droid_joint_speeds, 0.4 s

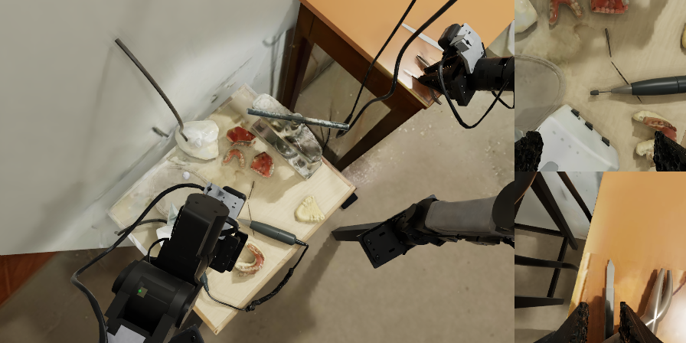R joints -51 87 66 -61 -41 -74, 271 -460 152, 58 33 -75, 46 -89 -4, 23. L joints -53 80 67 -53 0 1, 197 52 161, 24 -33 -91, -81 -59 -1, 73. Camera 145 2 775, 17 -9 -98, -46 -89 0

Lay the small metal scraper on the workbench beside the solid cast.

[0.09, 0.03, -0.12, 0.19, 0.02, 0.10, 0.77, 0.00, 0.00, 0.00, 0.00, 0.00, 0.00, 0.21]
